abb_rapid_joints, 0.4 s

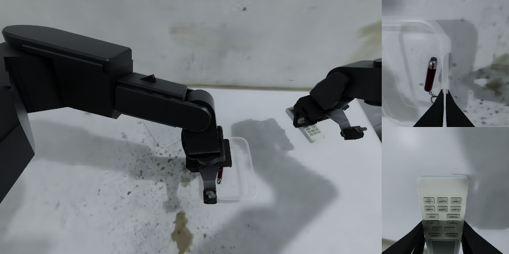R joints -89 56 122 -108 82 31 -54, 483 -305 82, 0 -1 -100, -33 94 -1, 43. L joints 69 -10 -102 108 7 -67 -32, 362 -32 48, -1 -21 -98, -1 98 -21, 2. Torso joints 92. Base. Camera 220 27 500, 50 -1 -86, 0 -100 1
T_ROB_R: MoveAbsJ [-88.6,56.3,122.0,-108.0,82.2,30.7,-53.8], vmax, fine, tool0;
T_ROB_R: g_MoveTo 43.0;
T_ROB_L: MoveAbsJ [69.0,-10.4,-102.0,108.1,6.9,-67.0,-31.7], vmax, fine, tool0;
T_ROB_L: g_MoveTo 2.2;
Set_torso [92.3];
Set_base [0.0,0.0,0.0];

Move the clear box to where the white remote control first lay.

T_ROB_R: g_MoveTo 0.0;
T_ROB_L: MoveAbsJ [69.4,-6.1,-100.0,98.8,10.9,-66.1,-33.5], vmax, fine, tool0;
T_ROB_L: g_MoveTo 0.0;
